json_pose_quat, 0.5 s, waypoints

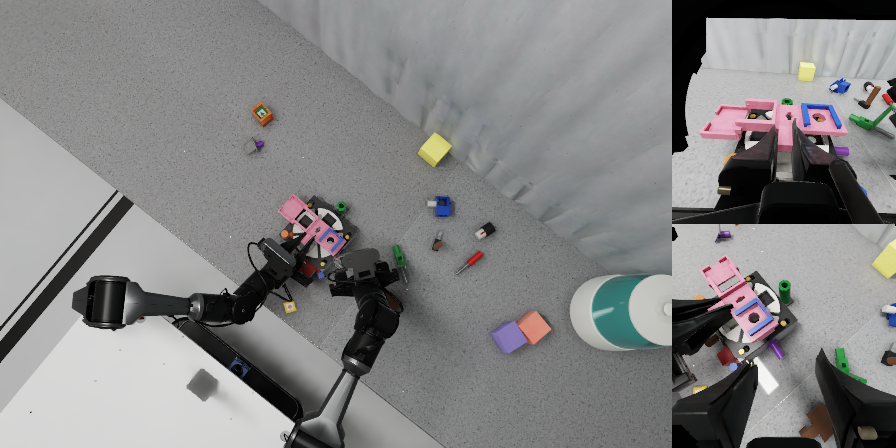R 420 -129 123, 36 45 -82, 78 -63 0, 61. L 394 -2 90, 95 -5 -32, -5 -100 0, 14. Camera 274 -165 1503, 13 9 -99, 61 -79 1
{"right": {"position": [0.420, -0.129, 0.123], "rotation": [0.131, -0.859, -0.412, -0.274], "gripper": 0.061}, "left": {"position": [0.394, -0.002, 0.090], "rotation": [0.015, 0.811, -0.019, 0.585], "gripper": 0.014}}

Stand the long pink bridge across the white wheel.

{"right": {"position": [0.420, -0.129, 0.122], "rotation": [0.131, -0.860, -0.411, -0.272], "gripper": 0.060}, "left": {"position": [0.392, -0.002, 0.078], "rotation": [0.012, 0.812, -0.019, 0.583], "gripper": 0.000}}
